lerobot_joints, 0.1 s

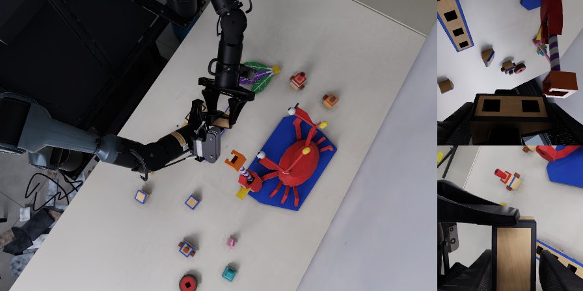R joints 27 99 -56 84 41 -54, 326 -3 190, 26 80 -54, 39 -59 -70, 37. L joints -28 89 -57 -72 32 -52, 327 16 194, 35 -72 -60, 89 4 46, 63. Camera 453 -195 964, -12 18 -98, 84 55 0
{"right_j1.pos": 27.1, "right_j2.pos": 99.2, "right_j3.pos": -56.3, "right_j4.pos": 83.7, "right_j5.pos": 40.9, "right_j6.pos": -54.0, "right_grip.pos": 37, "left_j1.pos": -28.2, "left_j2.pos": 89.4, "left_j3.pos": -56.8, "left_j4.pos": -71.6, "left_j5.pos": 32.4, "left_j6.pos": -51.8, "left_grip.pos": 63}

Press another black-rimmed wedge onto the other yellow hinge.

{"right_j1.pos": 27.2, "right_j2.pos": 98.9, "right_j3.pos": -56.2, "right_j4.pos": 83.8, "right_j5.pos": 40.7, "right_j6.pos": -54.3, "right_grip.pos": 0, "left_j1.pos": -28.0, "left_j2.pos": 89.0, "left_j3.pos": -57.9, "left_j4.pos": -72.0, "left_j5.pos": 33.6, "left_j6.pos": -52.7, "left_grip.pos": 23}
